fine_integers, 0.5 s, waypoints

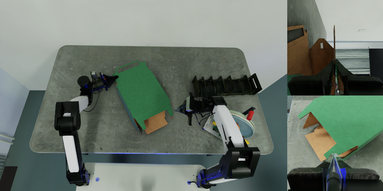R 334 -168 145, 12 74 -66, 99 -14 2, 0. L 541 170 124, 46 -89 0, 0 0 100, 2. Camera 15 13 959, 44 -1 -90, 2 -100 2
33413,-16768,14494,-18562,-16234,-8545,0,54108,16956,12364,15379,3799,3743,248

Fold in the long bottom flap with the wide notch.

32345,-13316,14995,-21372,-13243,-10297,0,54115,16955,12367,15382,3798,3740,0
